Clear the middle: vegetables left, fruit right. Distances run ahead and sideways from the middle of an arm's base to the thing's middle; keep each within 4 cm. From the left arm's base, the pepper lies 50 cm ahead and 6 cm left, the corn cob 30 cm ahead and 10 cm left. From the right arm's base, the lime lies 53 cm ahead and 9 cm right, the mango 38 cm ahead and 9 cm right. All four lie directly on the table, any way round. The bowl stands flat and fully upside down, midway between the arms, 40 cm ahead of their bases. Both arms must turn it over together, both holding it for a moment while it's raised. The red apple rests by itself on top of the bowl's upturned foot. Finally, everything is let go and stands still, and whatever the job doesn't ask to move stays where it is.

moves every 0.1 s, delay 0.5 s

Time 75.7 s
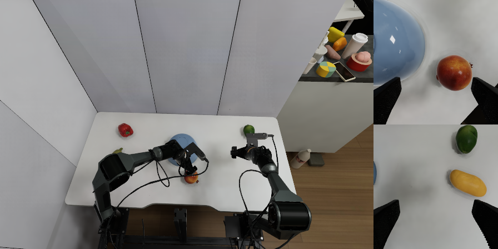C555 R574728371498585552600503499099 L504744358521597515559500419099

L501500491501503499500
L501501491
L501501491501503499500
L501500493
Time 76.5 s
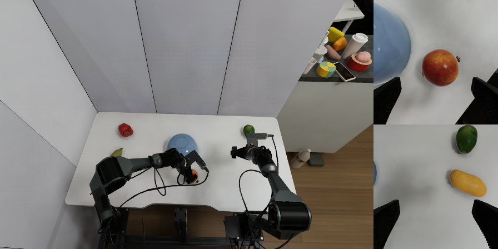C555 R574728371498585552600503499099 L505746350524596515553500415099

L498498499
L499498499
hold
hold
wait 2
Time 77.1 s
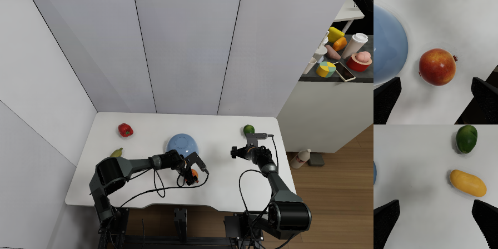C555 R574728371498585552600503499099 L506746349525596515552500414099

L503510500
L506521501
L508534503
L508543504
L507541504
L507534504
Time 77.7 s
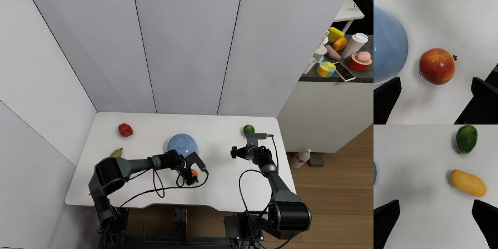C555 R574728371498585552600503499099 L506746349525596516552500414099

L505526504
L504522503
L503514503499500500460
L501508502499499500460
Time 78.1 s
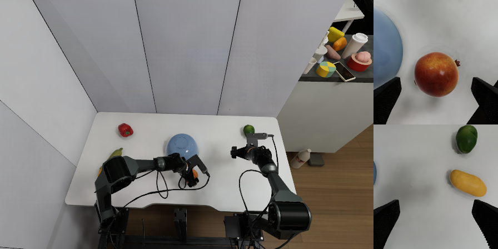C555 R574728371498585552600503499099 L508755349525595516551501414099

L500504502500500500460
L501503502500499500460
L500503502499499500460
L500503502499499500460
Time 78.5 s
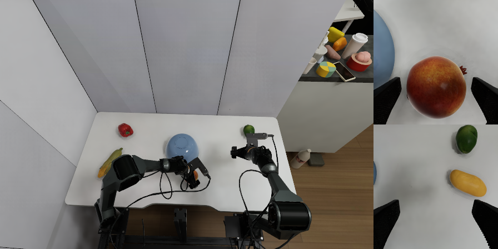C555 R574728371498585552600503499099 L510763350525596515551501414092

L500503502
L500494502
L499485504
L497475506
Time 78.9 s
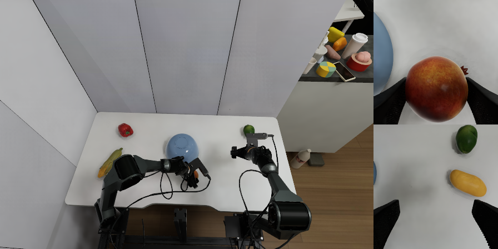C555 R574728371498585552600503499099 L510764350525595516550501414075

L496466508
L497466507
L497472506
L497482503
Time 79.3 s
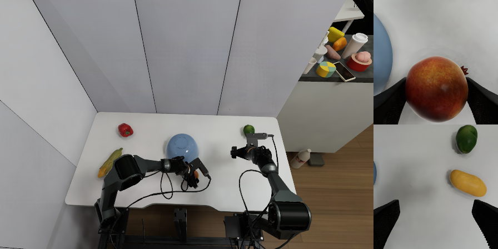C555 R574728371498585552600503499099 L510763350525596515550500413074

L497489501
L498492501
L499493501
L499493501
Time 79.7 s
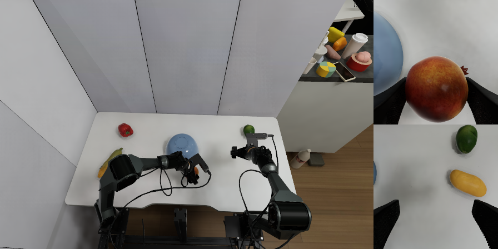C555 R574728371498585552600503499099 L510755353525596515550500414074

L499493501
L499494501
L500496501
hold
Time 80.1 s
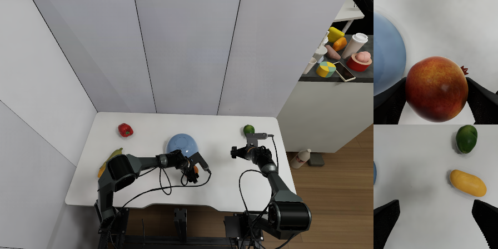C555 R574728371498585552600503499099 L509754353525596515550500414074

hold
hold
hold
L497494510500497501505
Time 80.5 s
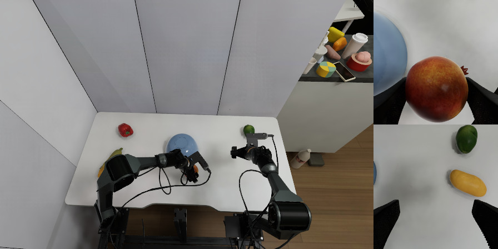C555 R574728371498585552600503499099 L509752353525596515551500414074

L493488519500494501500
L488478535500490501500
L483472546500487501500
L480467553500486501500
L479466555499485501500
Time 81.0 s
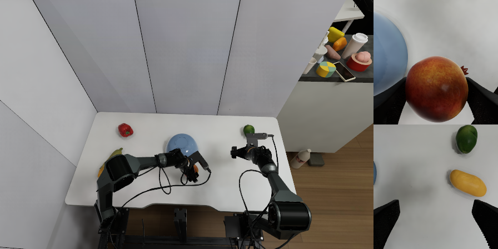C555 R574728371498585552600503499099 L509752353525596515551500414074

L478468554499486502500
L478471552499486502500
L480484545499488502500
L484496537499490501500
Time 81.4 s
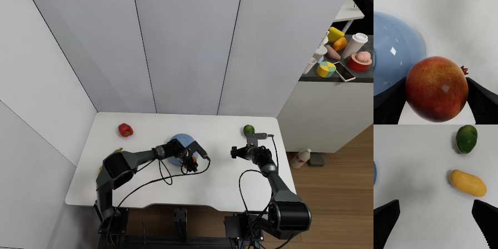C555 R574728371498585552600503499099 L506742368524595518562500421075

L487505528499492501500
L491508518499495502500
L496513509499497502500
L499516503
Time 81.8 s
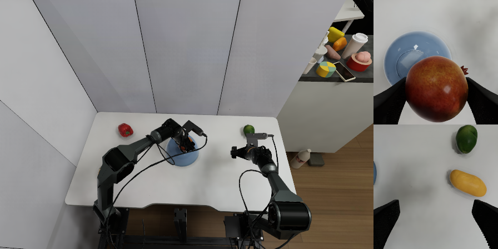C555 R574728371498585552600503499099 L501730386521595522573500432075

L499518501
L499518502
L500517502
L500517502
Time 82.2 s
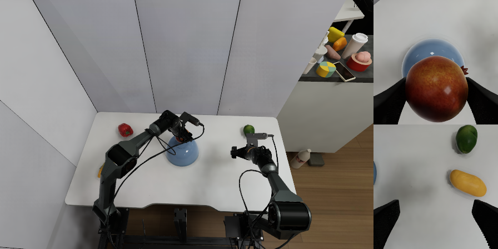C555 R574728371498585552600503499099 L498731393519595523577499437075

L500516502
L500517502
L500515502
L499513502501500501525
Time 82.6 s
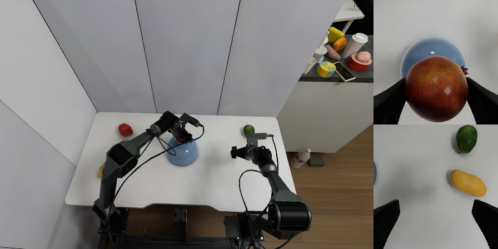C555 R574728371498585552600503499099 L498734393519596522578499437075

L499510501501500501525
L499508501501500501515
L499507501
L499506501
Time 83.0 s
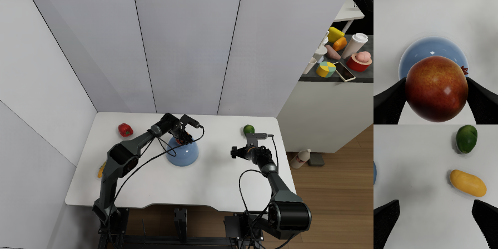C555 R574728371498585552600503499099 L498737393519596522578499437075

L500506501
L500505501
L500504500
L500503500
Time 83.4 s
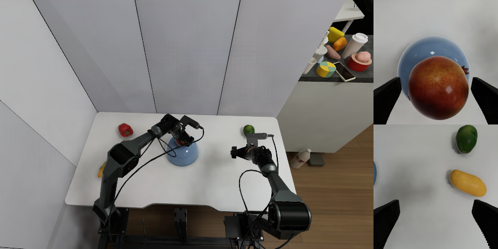C555 R574728371498585552600503499099 L498738393519596522578499437098

L500502500
hold
hold
hold
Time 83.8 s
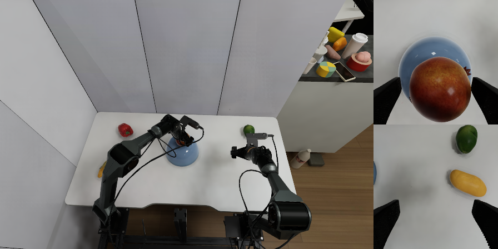C555 R574728371498585552600503499099 L498739394519595524578500437098

hold
L498488497
L496476495
L492457490
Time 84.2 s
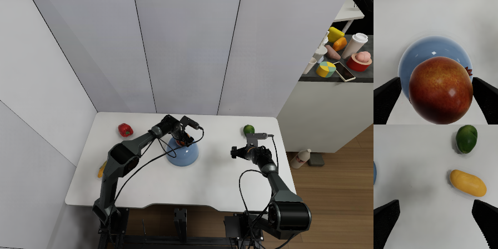C555 R574728371498585552600503499099 L498739394518596523578501437098

L489439486
L479445482502498498500
L470459478503497497500
L468475478503496498500
L465486480504495497500
L464488481506495496500
L464489482507495495500
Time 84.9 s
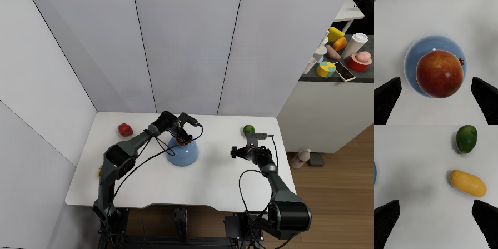C555 R574728371498585552600503499099 L496727391518595523578501437098

L463488482509494494500
L463487482510494494500
L463487481511494494500
L475490488508496495500
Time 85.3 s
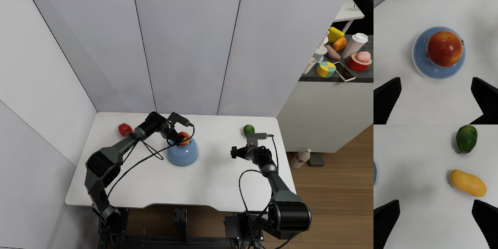C555 R574728371498585552600503499099 L485719384520594527580500440098

L474490488509495495500
L473490487510494494500
L471490485511494494500
L477491489509495495500
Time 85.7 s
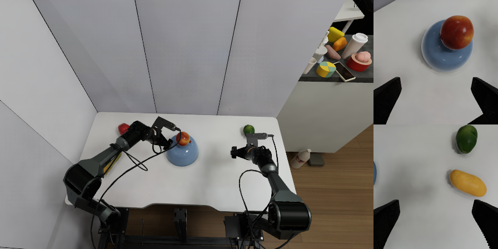C555 R574728371498585552600503499099 L472716378523590536584500446098

L482492491508496496500
L485493493508496497500
L486494494507497497500
L488495495506497497500
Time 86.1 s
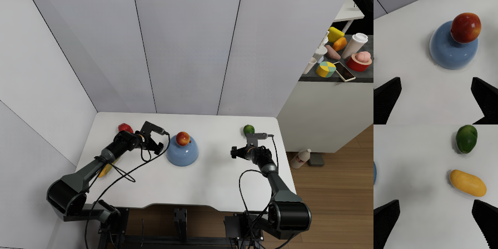C555 R574728371498585552600503499099 L463713373526585546587500451098

L489495496505498498500
L493495497504498498500
L494495497504498498500
L494495497504498498500
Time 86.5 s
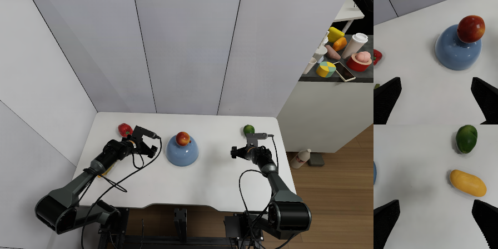C555 R574728371498585552600503499099 L457712370527580554589500455098

L492496497505498498500
L493496498504499498500
L496497499503499499500
L499497500
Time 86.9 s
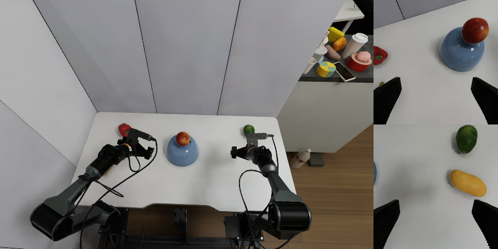C555 R574728371498585552600503499099 L453711368527577558591500458098

L500497500
L500497500
L500497500
L501498500
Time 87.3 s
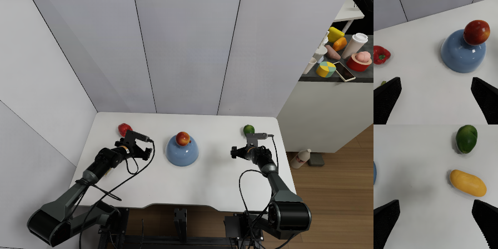C555 R574728371498585552600503499099 L451710368527574561591500460098

hold
hold
hold
hold
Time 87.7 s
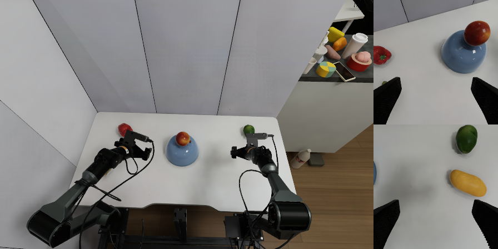C555 R574728371498585552600503499099 L451710368527574562592500460098

hold
hold
hold
hold
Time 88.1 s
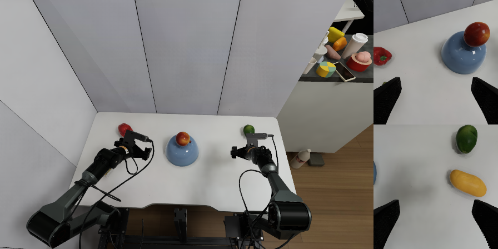C555 R574728371498585552600503499099 L451710368527573562592500460098

hold
hold
hold
hold
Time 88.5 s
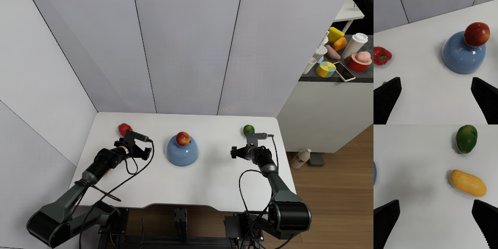C555 R574728371498585552600503499099 L451710368527573562592500460098

hold
hold
hold
hold
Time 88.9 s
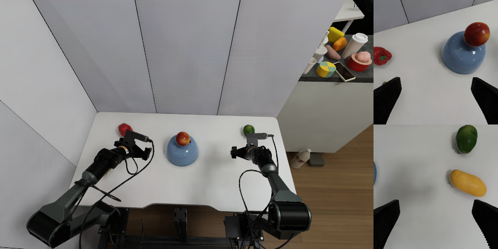C555 R574728371498585552600503499099 L451710368527573562592500460098

done
